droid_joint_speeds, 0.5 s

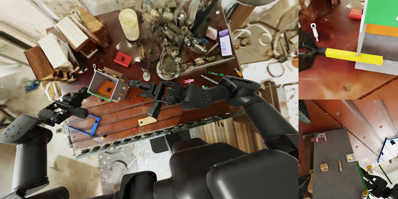R joints -46 -19 76 -121 35 36 47, 371 219 130, 32 75 -58, 52 38 77, 95. L joints 67 94 45 -71 -9 -45 -20, 453 493 67, 50 -38 -78, -70 34 -62, 0. Camera 288 136 700, 1 1 -100, -25 -97 -1

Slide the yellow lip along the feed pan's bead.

[0.00, 0.00, 0.00, 0.00, 0.00, 0.00, 0.00, 0.00, -0.03, -0.09, 0.02, -0.14, -0.03, 0.07, -0.07, 1.00]
